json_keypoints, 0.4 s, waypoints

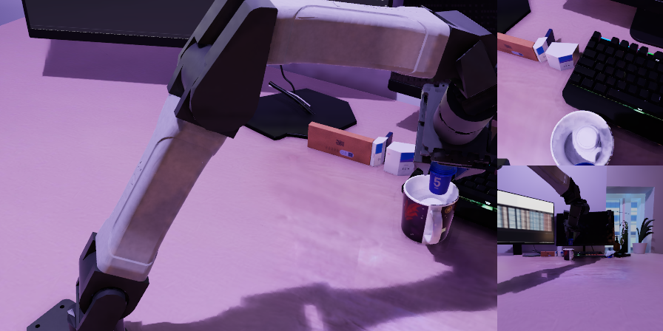R 400 -254 141, 66 28 -70, 37 -93 -2, 36. Camera -336 -441 611, 70 47 -54, 56 -83 0
{"arm": {"points": [320.6, -288.1, 224.7, 389.5, -228.7, 141.7, 410.1, -280.2, 140.4]}}

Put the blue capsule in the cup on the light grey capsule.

{"arm": {"points": [368.5, -273.8, 194.1, 440.3, -219.6, 110.9, 457.9, -266.0, 110.7]}}
